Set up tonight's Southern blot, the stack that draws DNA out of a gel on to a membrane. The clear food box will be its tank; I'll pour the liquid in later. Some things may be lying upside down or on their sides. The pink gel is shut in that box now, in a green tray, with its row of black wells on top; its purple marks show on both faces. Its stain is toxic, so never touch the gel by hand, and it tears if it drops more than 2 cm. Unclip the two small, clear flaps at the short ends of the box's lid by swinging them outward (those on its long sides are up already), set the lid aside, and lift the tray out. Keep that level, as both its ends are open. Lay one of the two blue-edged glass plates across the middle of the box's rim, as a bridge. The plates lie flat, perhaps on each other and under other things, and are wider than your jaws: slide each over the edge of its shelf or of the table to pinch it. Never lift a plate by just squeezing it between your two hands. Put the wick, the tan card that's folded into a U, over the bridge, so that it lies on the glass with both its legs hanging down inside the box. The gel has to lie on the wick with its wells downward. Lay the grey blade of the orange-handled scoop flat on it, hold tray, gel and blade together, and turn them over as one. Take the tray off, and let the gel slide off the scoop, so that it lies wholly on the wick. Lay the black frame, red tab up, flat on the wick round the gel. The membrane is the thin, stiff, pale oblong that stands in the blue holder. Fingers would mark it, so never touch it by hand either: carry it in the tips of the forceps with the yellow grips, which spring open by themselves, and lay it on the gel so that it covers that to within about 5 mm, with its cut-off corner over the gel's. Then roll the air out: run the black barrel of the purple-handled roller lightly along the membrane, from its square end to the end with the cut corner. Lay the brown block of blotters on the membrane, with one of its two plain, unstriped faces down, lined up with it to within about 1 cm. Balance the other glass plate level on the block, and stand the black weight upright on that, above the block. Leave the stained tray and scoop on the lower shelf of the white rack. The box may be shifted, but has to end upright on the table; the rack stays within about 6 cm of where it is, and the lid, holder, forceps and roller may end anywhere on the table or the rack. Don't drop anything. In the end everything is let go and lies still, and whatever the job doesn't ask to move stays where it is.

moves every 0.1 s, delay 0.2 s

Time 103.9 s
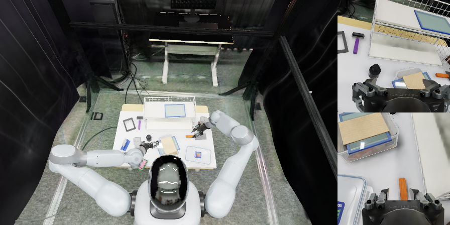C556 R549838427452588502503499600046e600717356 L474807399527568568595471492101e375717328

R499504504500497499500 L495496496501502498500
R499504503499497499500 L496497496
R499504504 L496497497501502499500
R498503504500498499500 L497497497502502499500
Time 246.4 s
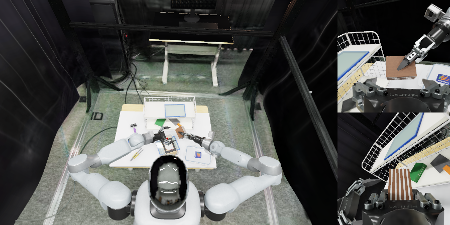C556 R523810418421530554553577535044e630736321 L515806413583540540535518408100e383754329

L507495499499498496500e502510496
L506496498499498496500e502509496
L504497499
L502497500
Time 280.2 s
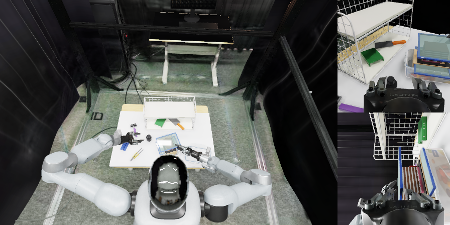C556 R514819396410501543501600500025e626758313 L456819412572556540549500413056e370720319

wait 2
R513500495 L502514506501496498500
R525500489 L504527512502491497500
R522501490 L504526508501493498500
R517499490501500498500 L504524509501493497500
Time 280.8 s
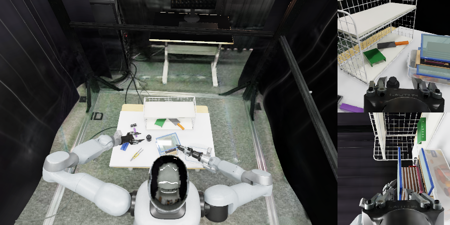C556 R518820395410501544501600500025e627757312 L456822414571554544553500415056e371721320

R517496490502499497500 L503527514502491497500
R516497493502499497500 L505525509501493498500e507521510
R510494495504499492500 L503510506501497499500e502513502
R508491497506498487500 L500501503
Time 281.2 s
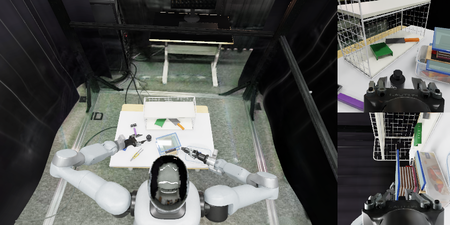C556 R526820391410504544505600501025e631752307 L458833418568551553562499422056e374727326

R509487499507498485500 L500499502
R508486499508498486500
R507486499507498487500
R505488499506498489500
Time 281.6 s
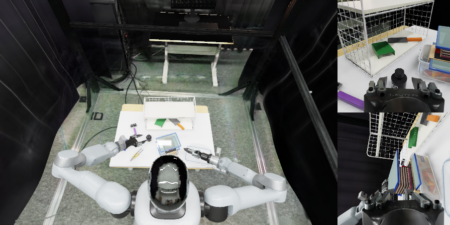C556 R531819389411519543524597507025e635744303 L458835419567550555563499423056e374730326

R503488500505498491500
R501492500503499495500
R501493500503499496500
R502495500503499495500
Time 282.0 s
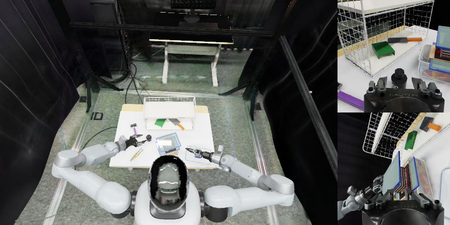C556 R534816388414530542539591513025e637737298 L458835419567550555563499423056e374730326

R503492501504499494500
R503492501504499493500
R502492501504499494500
R499494501502499498500
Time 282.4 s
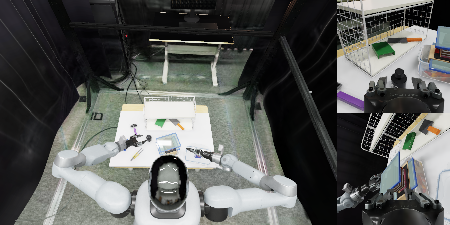C556 R536815388417536542546587516025e638734296 L459835419567550555563499423056e374730326

R498496501
R499497501
R499497502
R499497502
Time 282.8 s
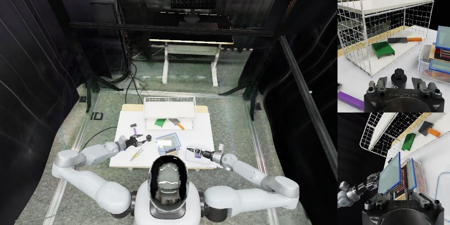C556 R536814387418538542549585518025e639732295 L459835419567550555563499423056e374730326

R499497501
R499498501
hold
hold
hold
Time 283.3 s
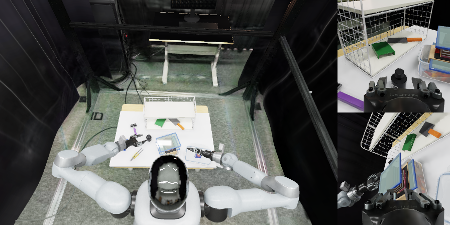C556 R536814388418538542549585519025e639732295 L459835419567550555563499423056e374730327

hold
L506504505
L511508509
L512508510
L507506508
L505505507
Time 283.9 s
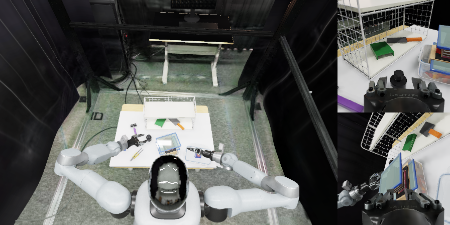C556 R536814388418538542549585519025e639732295 L462837421568550554563499422056e376732330

L505504506
L504503505
L503503504
L503503504
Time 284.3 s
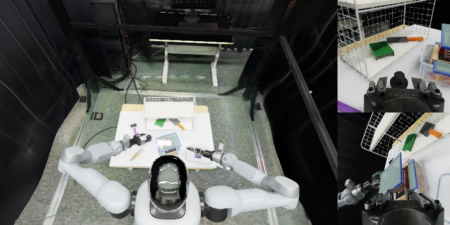C556 R536814388418538542549585519025e639732295 L464839423567550554563500422056e379734333

L503503504
L503502504
L501502502500500500460
L500501501500500500460
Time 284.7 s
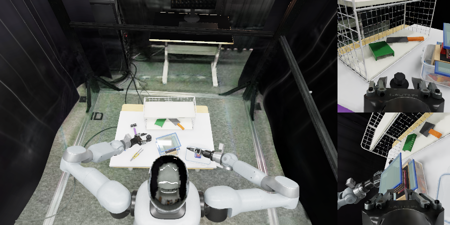C556 R536814388418538542549585519025e639732295 L466840424567550555563500422056e380735334

L500500500500500500464
L500500499500500500483
L500500500500500500487
L500500500500500500487
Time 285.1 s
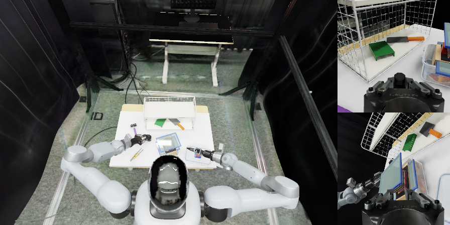C556 R536814388418538542549585519025e639732295 L466840425567550555563500422024e380734335

L500500499500500500487
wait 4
L502484500
L505468501
L519451508501503499490
L532445511501506498490
L538441512502507498490e498490498
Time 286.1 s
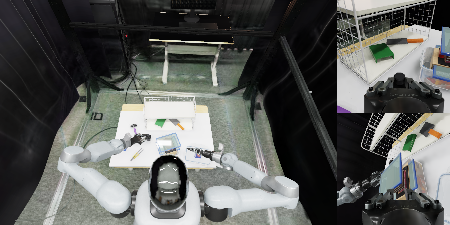C556 R536814388418538542549585519025e639732295 L466834424567552554563500422024e378731333

L536443512502507498490e498493498
L535444509501507498490
L534446509501507499490
L537453498502509498490
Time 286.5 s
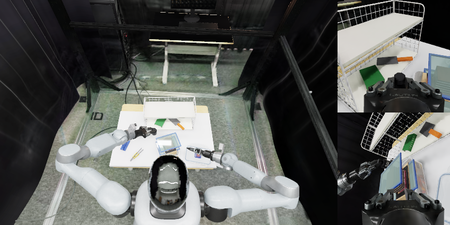C556 R536814388418538542549585519025e639732295 L479815427572552547555499417024e378726333

L536463489502511498490e502496504
L530479478501512499490e501502501
L527485475501512499490
L523491475500511499490
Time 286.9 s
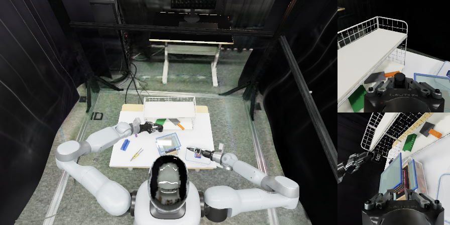C556 R536814388418538542549585519025e639732295 L492800423578551537544499410024e379722335

L521494475501511499490
L519496475501511499490
L517498476500509499490
L515496482501507499490e500507500
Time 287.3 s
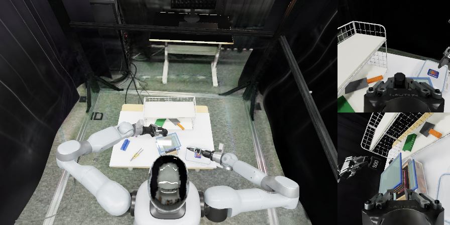C556 R536814388418538542549585519025e639732295 L500799412583551525529499404024e379723335

L511496487501506499490e500507499
L507499493500504498490
L505502498
L504504498
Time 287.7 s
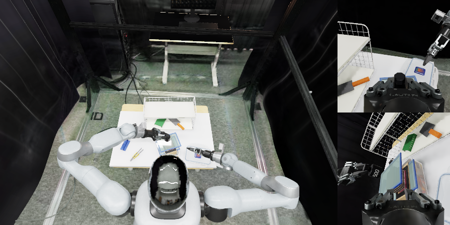C556 R536814388418538542549585519025e639732295 L503800404584551517520499402024e380724336

L504503499501501499490
L504502498
L504502499501502500490
L503502499
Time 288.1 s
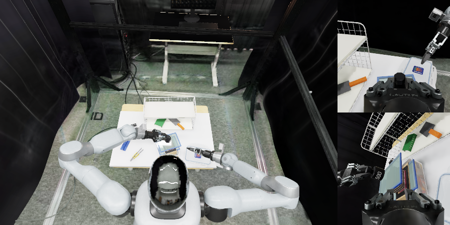C556 R536814388418538542549585519025e639732295 L505803403585550515518499402024e380726336

L504501499
L503501500
L503498501
L502496501
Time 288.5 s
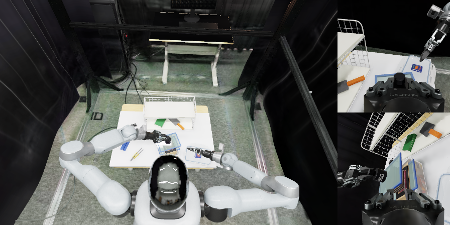C556 R536814388418538542549585519025e639732295 L505805402585551514517499401024e381726337

L501496502
L502496502
L501497502
L501497502
L501497501
L501498501
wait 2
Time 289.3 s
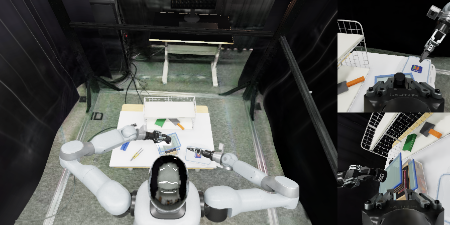C556 R536814388418538542549585519025e639732295 L506804402585550514516500401024e381726337

hold
L501503501
L501505501
L500508500499501501490
L500508500
L500509499
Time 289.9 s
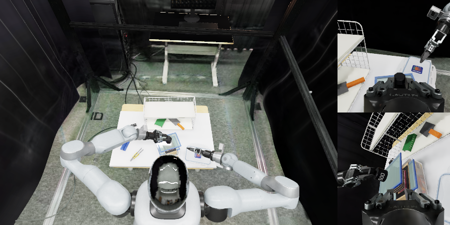C556 R536814388418538542549585519025e639732295 L506805402586550514516500401024e381727338

L499510498
L498509498
L498506498
L499504498
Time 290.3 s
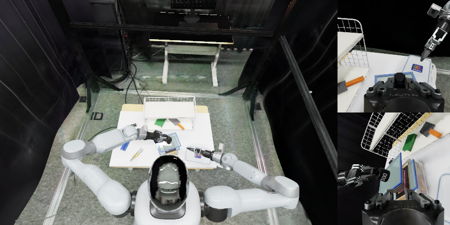C556 R536814388418538542549585519025e639732295 L507807402586550513516499401024e382727339

L499504498500500501520
L499504498500500501520
L499504497500500501516
L498504498500500501505
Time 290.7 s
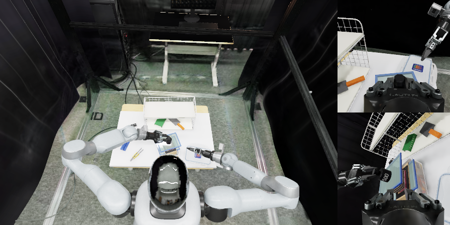C556 R536814388418538542549585519025e639732295 L507807403586550514516500401032e382728339

L498504498
L498504498
L498503499
L499502499
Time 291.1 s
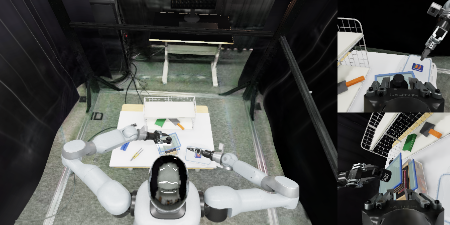C556 R536814388418538542549585519025e639732295 L506807402585550514516500401042e382728339

hold
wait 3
L488492497
L475485494
L479487497
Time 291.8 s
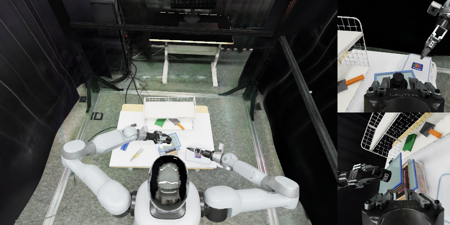C556 R536814388418538542549585519025e639732295 L505808402585551513516500401042e381727338

L479491495500499501500
L473491491499499502500
L470491494500498502500
L472492493500498502500e487501473
